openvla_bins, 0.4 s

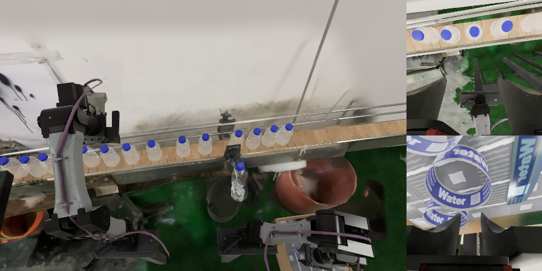R 415 507 942, -3 54 84, -16 83 -54, 33. L -331 15 755, -1 6 100, 100 -3 1, 87. Camera 954, 1 -54 -84

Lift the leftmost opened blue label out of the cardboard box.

128 128 128 128 127 128 95 128 128 128 128 128 128 255
